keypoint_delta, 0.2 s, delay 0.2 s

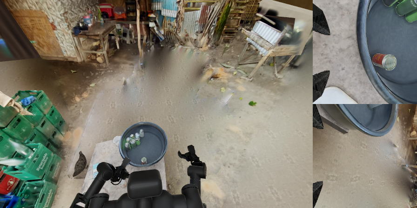R 243 1243 566, -27 59 76, 94 0 33, 95. L -257 1286 362, 20 93 31, 87 -2 -50, 70. Camera 1442, -1 73 68, 100 1 0

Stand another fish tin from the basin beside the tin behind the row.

L578466602487508501465507473
